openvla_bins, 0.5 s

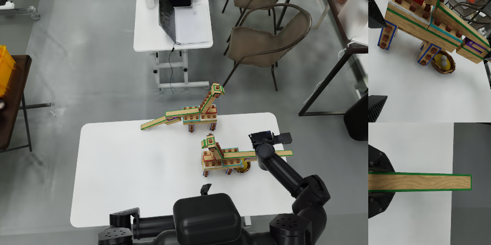R 416 170 1404, 26 42 87, 9 89 -45, 31. L 153 349 1339, 34 -33 88, 46 88 15, 102. Camera 1464, -1 -45 -89

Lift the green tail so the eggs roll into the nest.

124 136 143 123 82 151 0 128 128 128 128 128 128 251
